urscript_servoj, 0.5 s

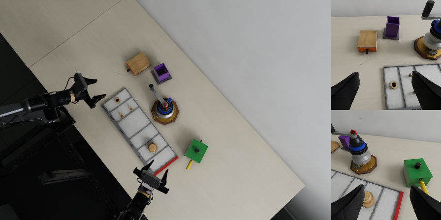R joints 22 49 -20 -6 5 9, 251 -199 213, 80 31 -51, 33 -94 -5, 66. L joints -17 48 -20 23 15 -32, 248 252 195, 81 -13 -58, -10 -99 8, 78. Camera 278 -204 1387, 12 16 -98, 79 -61 0
servoj([0.3821, 0.8618, -0.3476, -0.1127, 0.0797, 0.1602]) # right
rq_move(86) # right
servoj([-0.2991, 0.8315, -0.3546, 0.4031, 0.2667, -0.5592]) # left
rq_move(55) # left

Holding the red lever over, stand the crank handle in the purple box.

servoj([0.5506, 1.2596, -0.7193, -0.3870, 0.2705, 0.5060]) # right
rq_move(133) # right
servoj([-0.5556, 1.2516, -0.7488, 0.6879, 0.5297, -1.0282]) # left
rq_move(86) # left
